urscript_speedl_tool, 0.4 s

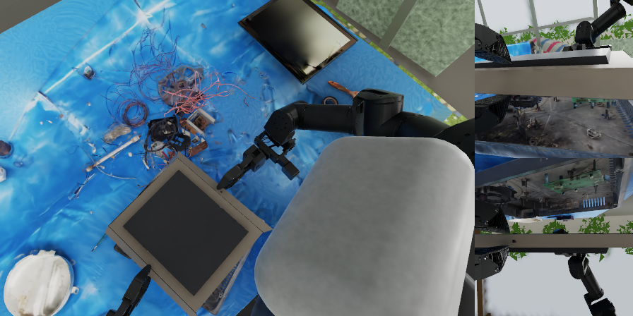R -51 800 174, -75 -2 -66, -1 -100 4, 17. L -240 791 -57, 39 28 88, -16 96 -23, 43. Camera 931, 0 95 32, 100 0 0

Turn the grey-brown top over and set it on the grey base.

speedl(in_tool([-0.009, -0.022, 0.009, 0.23, 0.07, -0.07]), a=5) # right
rq_move(172) # right
speedl(in_tool([0.008, 0.023, -0.001, -0.06, -0.06, 0.03]), a=5) # left
rq_move(167) # left
